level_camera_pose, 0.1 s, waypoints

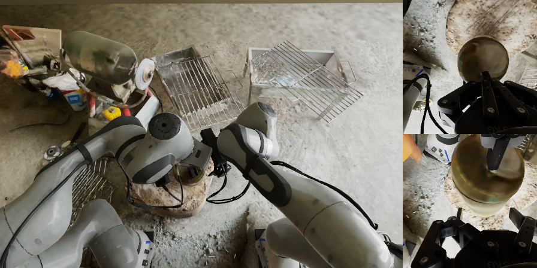R 20 846 354, -51 85 -14, -40 -8 91, 88. L -28 771 323, 13 98 15, -39 -9 92, 0. Camera 1158, 1 87 50, 100 -1 0
R505711338449585486460492591088 L493693331513598515461491592000

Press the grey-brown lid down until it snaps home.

R505711338450586486461492592088 L492696331515598515461492592000
